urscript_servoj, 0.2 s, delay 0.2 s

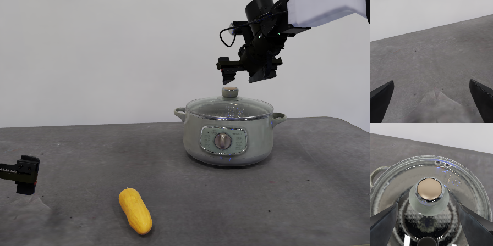R joints 14 99 85 -22 1 0, 499 -189 218, 76 16 -63, 21 -98 0, 69. L joints 0 5 0 -7 4 11, 238 290 127, 97 -6 -24, -10 -98 -17, 88. Camera -335 34 365, 95 -10 -29, -10 -99 0
servoj([0.2482, 1.7349, 1.4826, -0.3907, 0.0180, 0.0047]) # right
rq_move(55) # right
servoj([-0.0034, 0.0894, -0.0006, -0.1223, 0.0619, 0.1836]) # left
rq_move(0) # left

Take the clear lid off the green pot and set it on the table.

servoj([0.2463, 1.9053, 1.5674, -0.2967, 0.0149, 0.0017]) # right
rq_move(57) # right
